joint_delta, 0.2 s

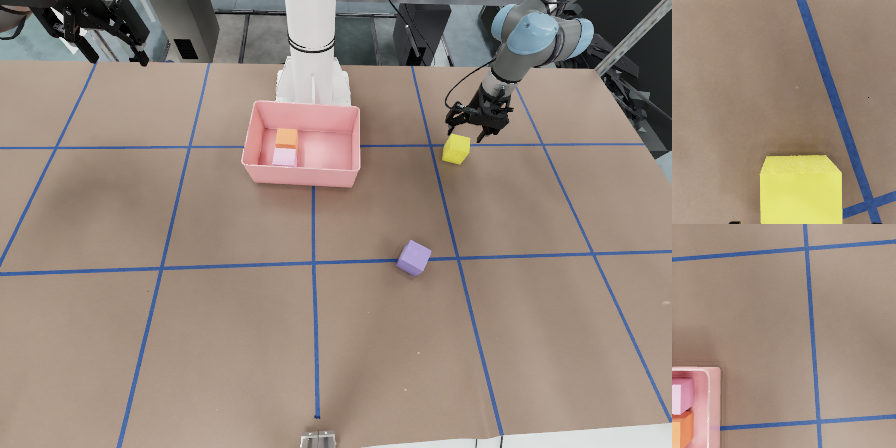R joints 47 -73 149 -132 121 57, 309 -345 356, 0 0 -100, -8 -100 0, 88. L joints -24 -70 -122 -121 -106 -54, 240 459 80, 0 0 -100, -33 -94 0, 87. Camera 801 8 698, -41 7 -91, 5 100 5

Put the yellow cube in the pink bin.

L502486520492501496500
